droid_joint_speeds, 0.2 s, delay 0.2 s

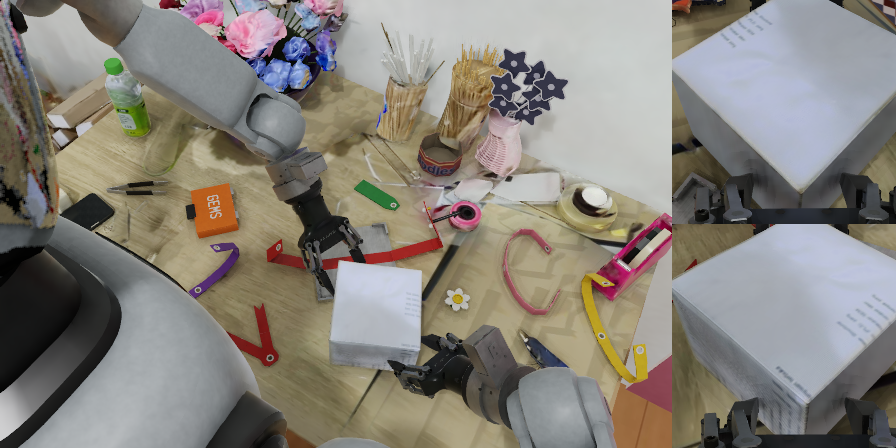R joints -84 31 20 120 17 -27 -46, 315 -151 74, 24 65 -72, 93 -35 0, 61. L joints 148 61 -67 -91 -64 -13 36, 371 -18 74, -25 -65 -71, -94 35 1, 61. Camera -14 -225 848, 50 31 -81, 52 -85 0

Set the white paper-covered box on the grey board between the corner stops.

[0.49, 0.07, -0.35, -0.18, -0.06, -0.03, -0.18, 0.41, -0.02, -0.09, 0.03, 0.01, -0.02, 0.00, -0.02, 0.41]
